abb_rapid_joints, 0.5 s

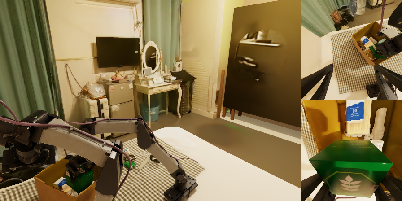R joints 53 130 132 -80 -7 38, 275 169 178, 2 25 -97, 27 -94 -23, 76. L joints 45 73 100 -88 30 54, 230 340 361, 65 -6 -76, -25 -96 -13, 89. Camera -439 409 772, 68 -66 -32, -69 -72 0
T_ROB_R: MoveAbsJ [53.0,129.9,132.5,-80.0,-7.3,38.5], vmax, fine, tool0;
T_ROB_R: g_MoveTo 75.8;
T_ROB_L: MoveAbsJ [44.8,73.2,99.5,-87.8,30.0,54.2], vmax, fine, tool0;
T_ROB_L: g_MoveTo 89.4;

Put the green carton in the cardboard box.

T_ROB_R: MoveAbsJ [53.8,136.2,131.9,-78.6,-7.4,37.0], vmax, fine, tool0;
T_ROB_R: g_MoveTo 70.2;
T_ROB_L: g_MoveTo 89.6;
